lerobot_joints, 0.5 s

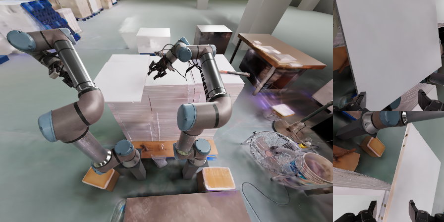R joints 94 -93 76 -67 -43 -16, 409 84 98, -12 73 -68, -25 64 73, 57. L joints 125 -85 55 -31 -112 235, 257 499 110, -15 -56 -81, -18 -79 58, 88. Camera -340 -4 567, 66 -2 -75, -2 -100 1
{"right_j1.pos": 94.1, "right_j2.pos": -93.0, "right_j3.pos": 76.4, "right_j4.pos": -67.1, "right_j5.pos": -42.6, "right_j6.pos": -15.6, "right_grip.pos": 65, "left_j1.pos": 125.5, "left_j2.pos": -85.4, "left_j3.pos": 55.2, "left_j4.pos": -30.8, "left_j5.pos": -112.3, "left_j6.pos": 235.2, "left_grip.pos": 100}

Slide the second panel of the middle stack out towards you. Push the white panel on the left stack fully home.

{"right_j1.pos": 92.0, "right_j2.pos": -92.3, "right_j3.pos": 75.1, "right_j4.pos": -72.0, "right_j5.pos": -45.8, "right_j6.pos": -14.0, "right_grip.pos": 64, "left_j1.pos": 120.7, "left_j2.pos": -96.1, "left_j3.pos": 64.4, "left_j4.pos": -38.5, "left_j5.pos": -110.2, "left_j6.pos": 225.1, "left_grip.pos": 100}
